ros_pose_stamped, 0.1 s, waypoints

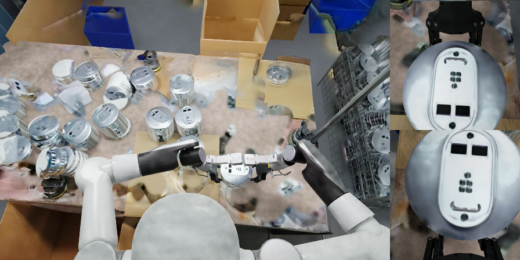R 347 -271 142, -2 45 -89, 100 0 -2, 50. L 348 -119 140, -1 -45 -89, -100 -2 2, 52. Camera 70 -24 1214, 41 1 -91, 0 -100 -1
right_pose: {position: {x: 0.3468, y: -0.2706, z: 0.1416}, orientation: {x: -0.689, y: -0.687, z: -0.156, w: 0.172}}
right_gripper: {position: 0.0505}
left_pose: {position: {x: 0.3477, y: -0.1189, z: 0.1397}, orientation: {x: 0.694, y: -0.681, z: 0.160, w: 0.168}}
left_gripper: {position: 0.0522}

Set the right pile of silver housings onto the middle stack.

right_pose: {position: {x: 0.3614, y: -0.2223, z: 0.1983}, orientation: {x: -0.690, y: -0.682, z: -0.169, w: 0.172}}
right_gripper: {position: 0.0502}
left_pose: {position: {x: 0.3709, y: -0.0901, z: 0.2008}, orientation: {x: 0.655, y: -0.715, z: 0.163, w: 0.181}}
left_gripper: {position: 0.0503}
